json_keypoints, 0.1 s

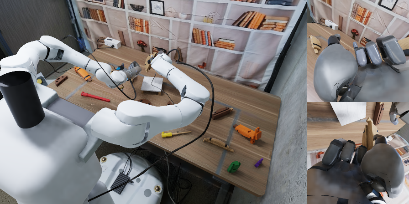R 685 46 218, 6 59 -80, -93 33 18, 33, tips -61 -143 232, -61 -190 232, -28 -136 138, -7 -141 132, 7 -152 120. L 642 202 182, 68 72 17, 73 -63 -25, 47, tips -69 139 222, -69 197 222, -32 148 126, -15 158 120, 5 162 111. Camera -231 -439 965, 60 31 -73, 46 -89 0
{"right": {"points": [678.1, -25.3, 314.7, 709.6, 37.0, 213.5, 660.2, 54.8, 223.2], "thumb": [-61.4, -142.8, 231.9], "index": [-61.2, -190.0, 231.8], "middle": [-28.2, -136.2, 137.6], "ring": [-6.8, -141.0, 132.5], "little": [6.9, -152.1, 120.4]}, "left": {"points": [560.5, 115.6, 161.0, 666.1, 180.5, 173.4, 617.0, 222.7, 190.1], "thumb": [-69.2, 138.6, 221.9], "index": [-69.2, 196.6, 222.0], "middle": [-31.8, 148.4, 125.6], "ring": [-15.2, 157.6, 120.2], "little": [4.6, 161.8, 111.0]}}

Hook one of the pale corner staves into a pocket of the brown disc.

{"right": {"points": [665.1, -39.1, 302.3, 678.3, 22.3, 199.6, 659.3, 27.8, 202.4], "thumb": [-61.4, -142.4, 231.9], "index": [-61.1, -189.6, 231.8]}, "left": {"points": [563.1, 109.1, 175.5, 667.8, 177.2, 178.3, 615.5, 221.1, 193.4], "thumb": [-68.9, 139.0, 221.9], "index": [-69.0, 196.1, 221.9]}}
